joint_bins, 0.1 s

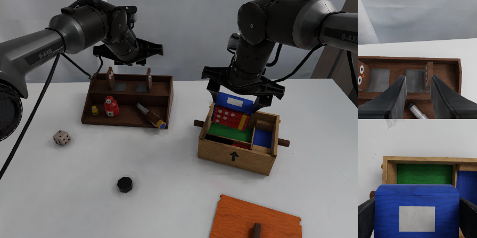R joints 7 119 -101 -8 60 44, 454 -131 140, 31 2 -95, -30 -95 -11, 81. L joints -14 135 -125 14 44 -24, 596 110 167, 67 -8 -73, -6 -100 5, 27. Camera 16 -10 485, 74 1 -67, 1 -100 -1

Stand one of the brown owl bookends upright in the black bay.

129 130 128 124 127 131 101 127 131 126 131 127 127 72
